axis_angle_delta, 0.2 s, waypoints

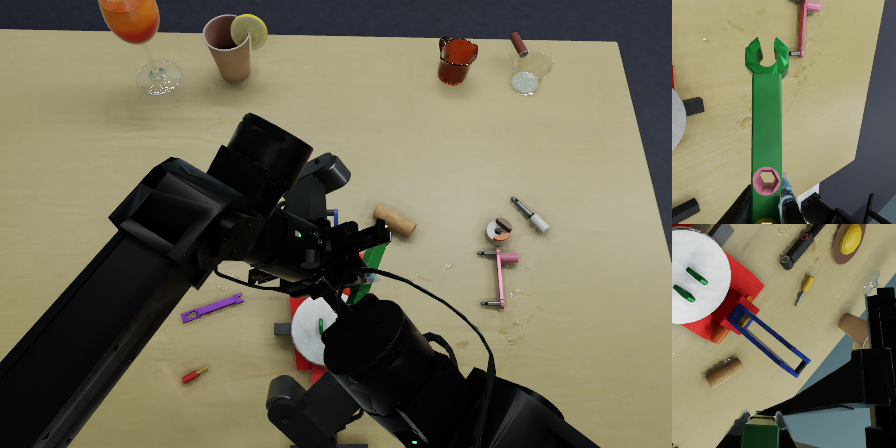R 305 -26 213, 61 31 -73, 50 57 66, 12. L 352 -39 194, 0 -64 -76, 1 -76 64, 14. Camera 158 -11 746, 42 0 -91, -1 -100 0

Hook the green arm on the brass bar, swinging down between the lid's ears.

right position: 0.0 0.0 0.0; gripper: 0.0
left position: 0.0 0.0 0.0; rotation: -0.46 -0.37 -0.81 0.1; gripper: 2.7
